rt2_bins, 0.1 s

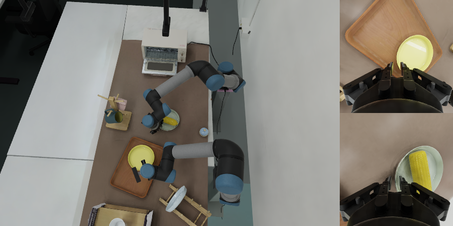R 485 104 32, -20 -26 -94, -55 -77 33, 21. L 535 438 112, 13 -25 -96, 45 -85 28, 21. Camera 365 797 1663, 3 -45 -89, -100 -7 1

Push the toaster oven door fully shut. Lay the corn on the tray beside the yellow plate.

0 130 130 141 128 128 128 191 128 128 128 128 128 128 192
